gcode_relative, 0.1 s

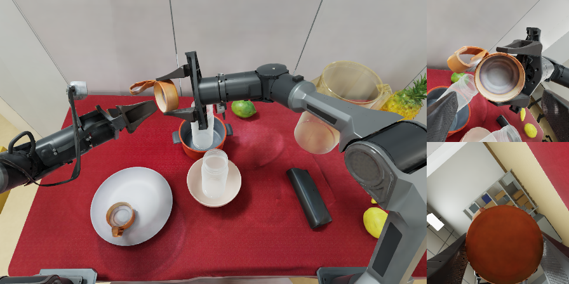R 371 89 289, 3 98 -22, -60 -16 -79, 67. L 336 134 289, 62 -78 -9, -51 -49 71, 90. Camera -2 -1 702, 53 -2 -85, -1 -100 2

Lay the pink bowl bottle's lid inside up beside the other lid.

T1 G91 G1 X0.0 Y0.0 Z0.0 A0.0 B0.0 C0.0 S52.2
T2 G91 G1 X4.2 Y-4.8 Z-0.2 A0.0 B0.0 C0.0 S90.1
